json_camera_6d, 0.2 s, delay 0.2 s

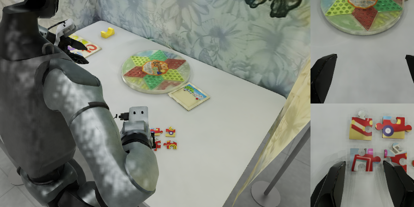R -39 113 685, 0 21 98, 100 -2 1, 43. L -242 -167 822, 79 29 55, 25 67 -70, 81. Camera 579, 0 -72 -70
{"right": {"position": [-0.039, 0.113, 0.685], "rotation": [-0.021, -0.978, 0.206, 1.000, -0.020, 0.006], "gripper": 0.043}, "left": {"position": [-0.242, -0.167, 0.822], "rotation": [0.565, -0.689, -0.453, 0.246, 0.665, -0.705], "gripper": 0.081}}

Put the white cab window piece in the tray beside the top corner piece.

{"right": {"position": [-0.046, 0.125, 0.690], "rotation": [-0.003, -0.977, 0.213, 1.000, -0.001, 0.011], "gripper": 0.043}, "left": {"position": [-0.242, -0.167, 0.822], "rotation": [0.565, -0.690, -0.453, 0.247, 0.665, -0.705], "gripper": 0.082}}
